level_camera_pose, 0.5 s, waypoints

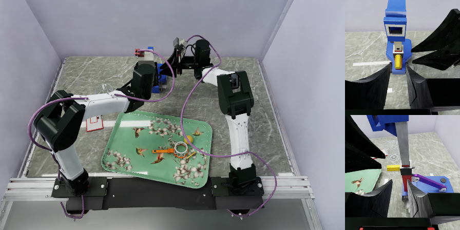R -37 707 683, -100 3 0, 0 9 100, 30. L -86 680 639, 5 20 98, 100 -5 -4, 30. Camera 878, 1 85 53, 100 -1 0
R491677421400503500500509600030 L479670410505520598600495496030

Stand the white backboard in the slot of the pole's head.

R493669423400500504504501600031 L478673406505526596600499495031
